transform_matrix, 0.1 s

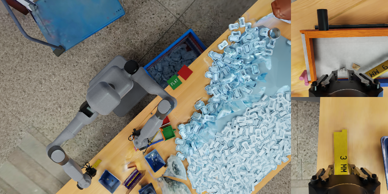R 346 -617 14, 0 0 -100, 99 10 0, 32. L 480 -138 79, 24 -9 -97, 36 93 0, 22. Camera 153 167 2011, 3 -2 -100, 69 72 1
right matrix: -0.100 0.995 0.004 0.346 0.995 0.100 -0.001 -0.617 -0.002 0.004 -1.000 0.014; gripper: 0.032
left matrix: -0.901 0.363 0.239 0.480 0.352 0.932 -0.091 -0.138 -0.256 0.002 -0.967 0.079; gripper: 0.022

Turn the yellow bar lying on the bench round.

right matrix: -0.104 0.995 0.002 0.345 0.995 0.104 0.000 -0.616 0.000 0.002 -1.000 0.019; gripper: 0.000
left matrix: -0.900 0.365 0.239 0.479 0.353 0.931 -0.092 -0.137 -0.256 0.001 -0.967 0.086; gripper: 0.024
